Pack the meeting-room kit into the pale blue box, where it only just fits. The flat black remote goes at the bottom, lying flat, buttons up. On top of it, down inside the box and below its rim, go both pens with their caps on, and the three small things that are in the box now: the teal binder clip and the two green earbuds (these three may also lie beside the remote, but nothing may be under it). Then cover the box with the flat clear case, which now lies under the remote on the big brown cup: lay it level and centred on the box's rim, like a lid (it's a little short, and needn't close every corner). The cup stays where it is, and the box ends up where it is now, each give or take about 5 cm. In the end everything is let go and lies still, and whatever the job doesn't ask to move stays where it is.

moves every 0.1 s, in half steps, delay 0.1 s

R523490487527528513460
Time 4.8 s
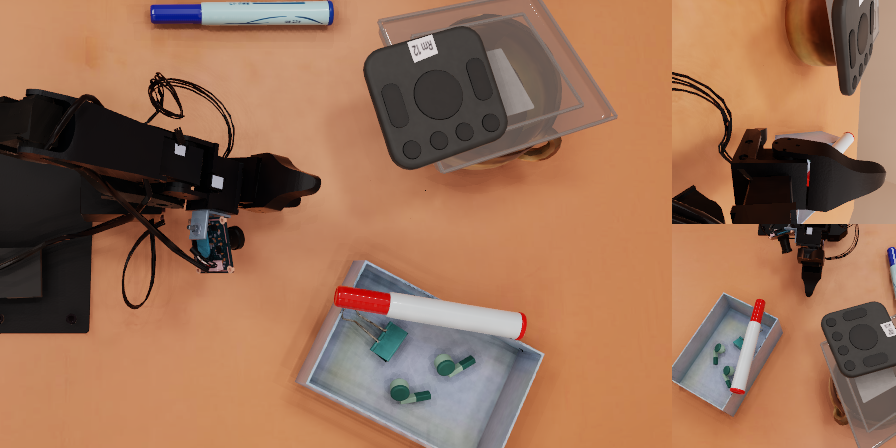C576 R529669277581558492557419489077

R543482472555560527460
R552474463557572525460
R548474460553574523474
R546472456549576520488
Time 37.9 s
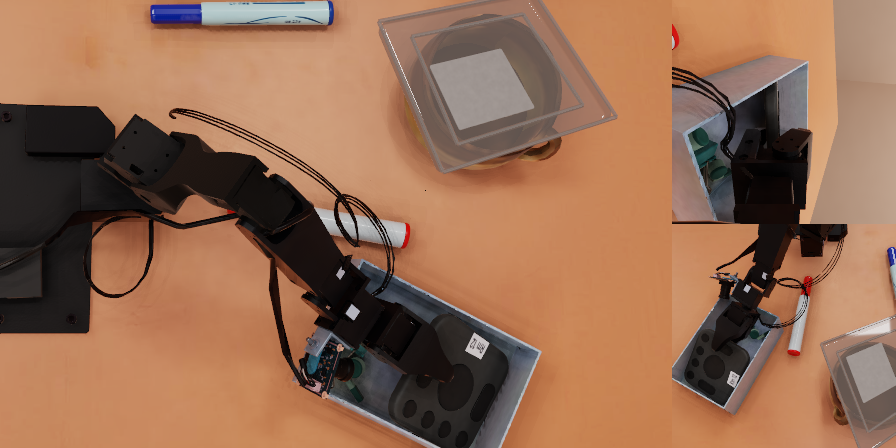C576 R550668248574545450538411476031

R498502502
R500502500
R500502500
R498502500
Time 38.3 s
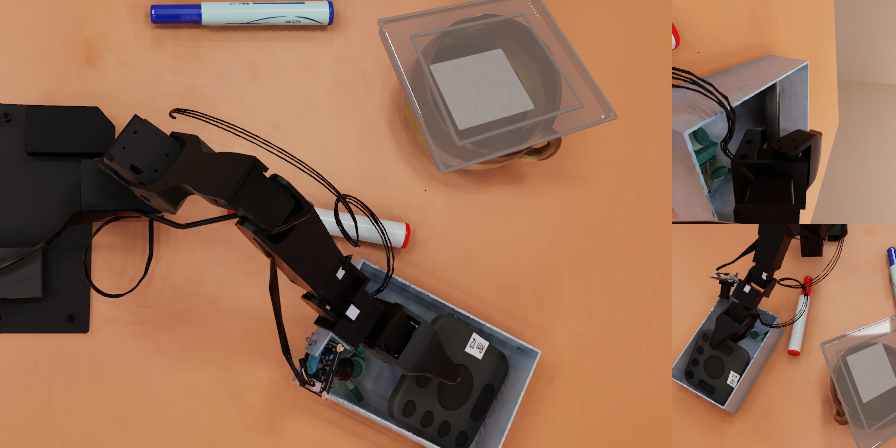C576 R550668248573546450539411475034

R496508502511500517500
R494516502522502533500
R494518498532502544500
R494520498537504552500
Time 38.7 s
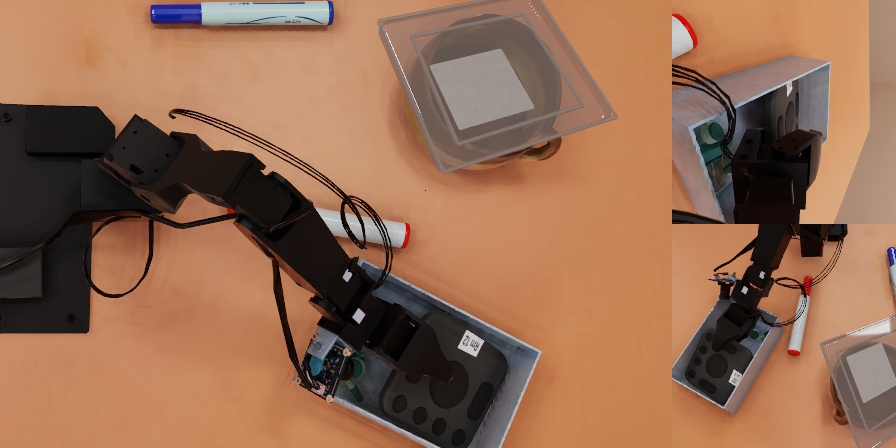C576 R549672249555574462562433459034

R498520498537502554500
R502518496537500554500
R502510494524502535500
R500504494509502512500
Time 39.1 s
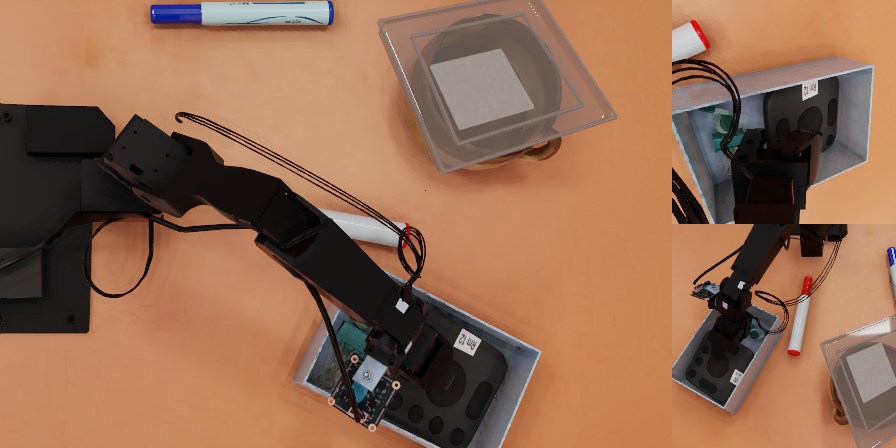C576 R548675249527594481578466448034

R492500500504502506500
R486494503
R480480507502504502500
R480468507
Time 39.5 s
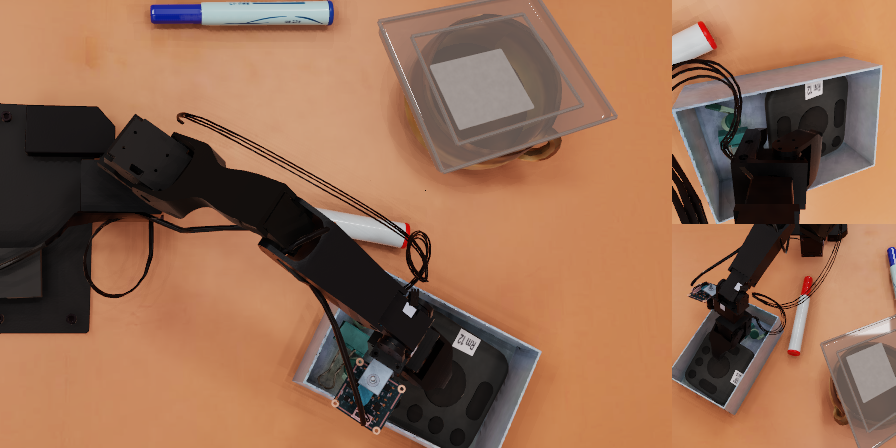C576 R547672250528594481578466448034

R479458529512524499500
R475454553524544497500
R468476573530562496500
R460502582538582496500
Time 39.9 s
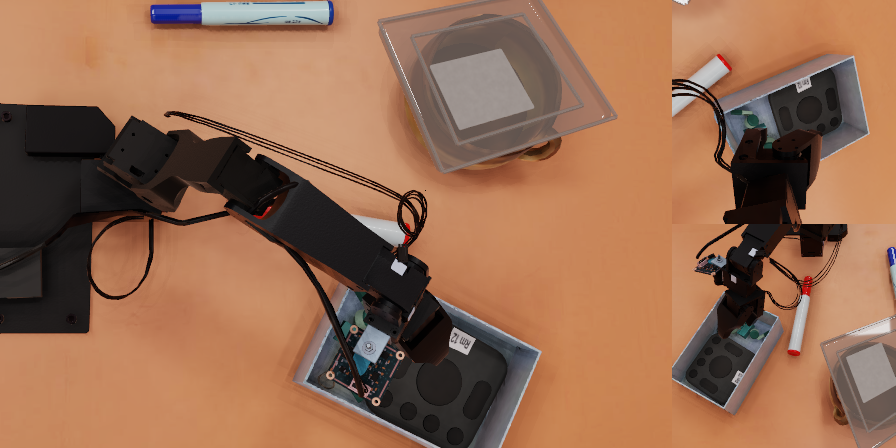C576 R541663261527595487545475414034

R446524579540584504500
R442530569534584504500
R449548550526564509500
R458560532517542511500
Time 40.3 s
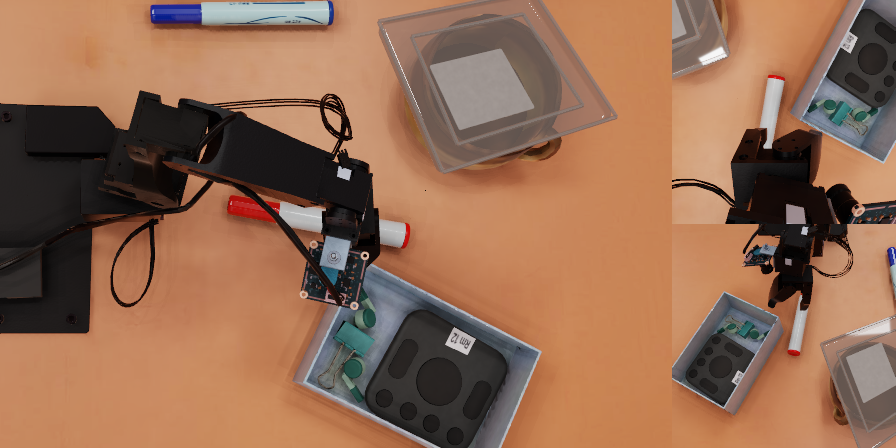C576 R533669273524597495494496400034

R471540517509522512500
R486514503503502512500
R494504500
R494504502
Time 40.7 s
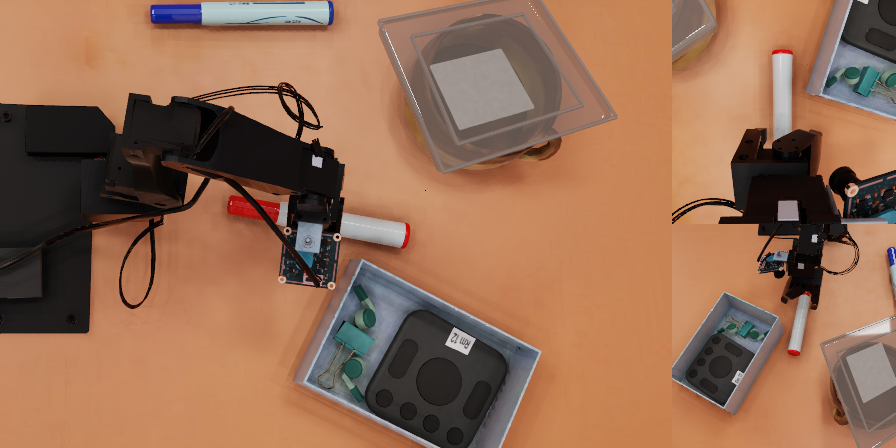C576 R530673275520598497485500401034

R496504500
R494504500
R496504500
hold
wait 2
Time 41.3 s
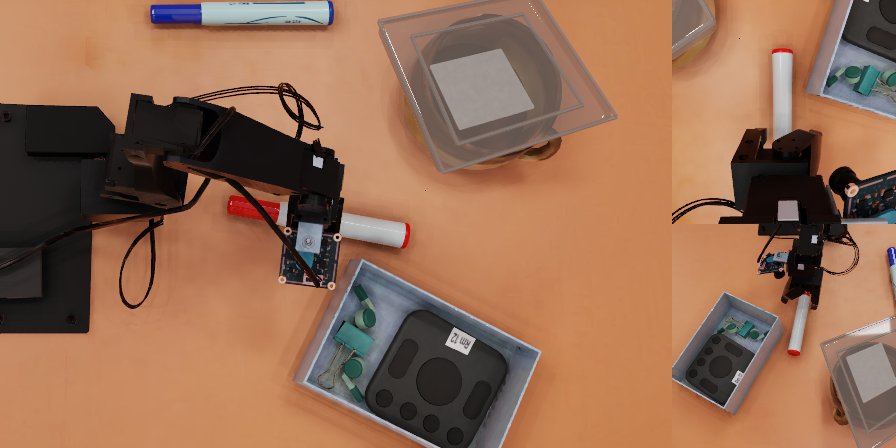C576 R530673275520598497485500401034

hold
R500512500
R500524500500498500500
R496528502
R496526502
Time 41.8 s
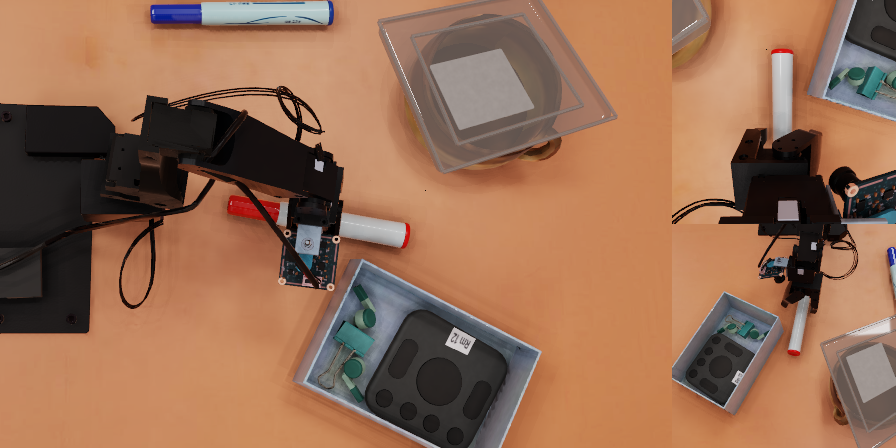C576 R530677275520598497485500401034

R496514500
R496504500
hold
hold
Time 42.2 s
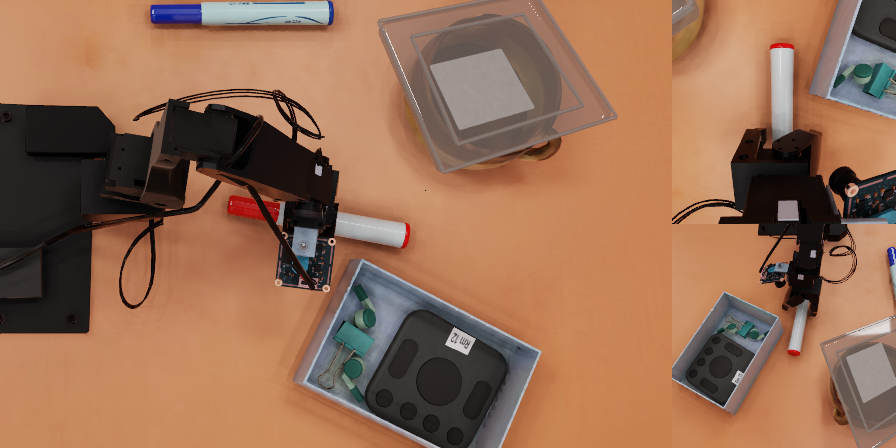C576 R530679275519598497485500401034

R498502500500498500466
R498502500500498500466
R498500502500500502474
R498500500500500502484
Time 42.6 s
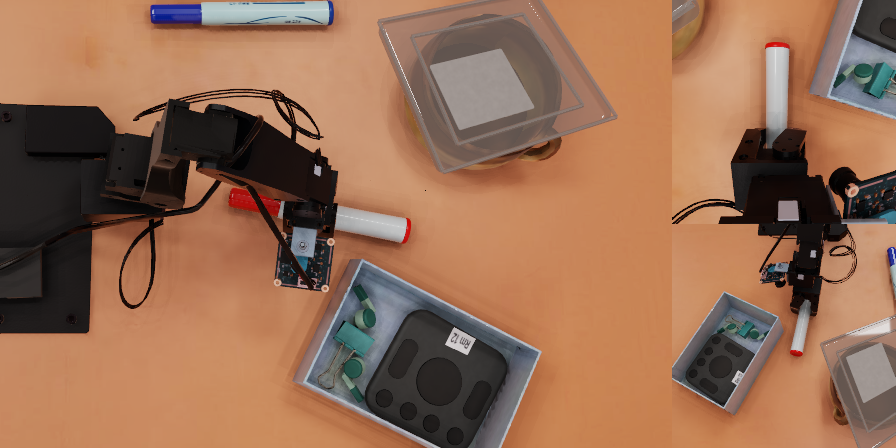C576 R530679275519598497486500401017

R500500500500500498483
R500500500500500500483
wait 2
R506460496500504496490
R512420491500508494490
R554424465495518478490
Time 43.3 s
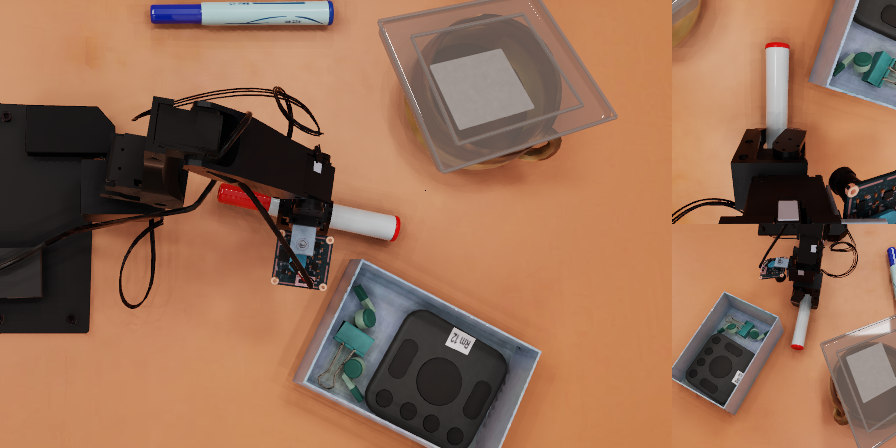C576 R529672275513599497484499401017

R585442440492528470490
R580454424489530473490
R575456412487528473490
R556478423489524479490
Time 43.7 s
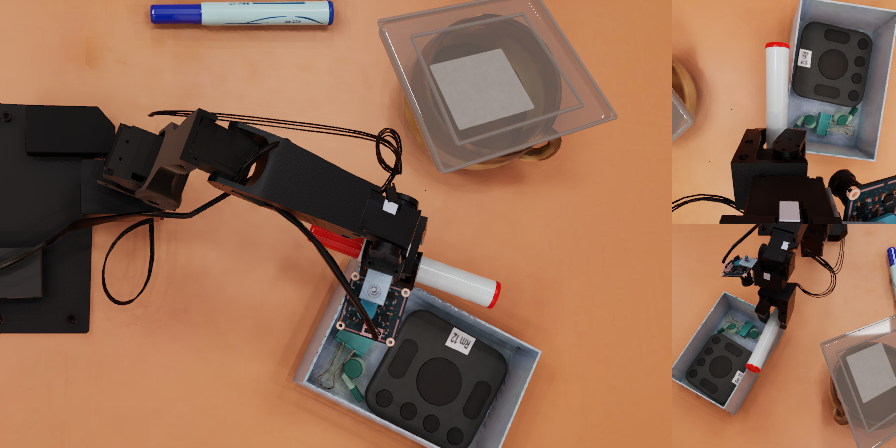C576 R546662259530594486463498407017

R542498430489520481490
R518502461493510490490
R505496488496504496490
R502492496
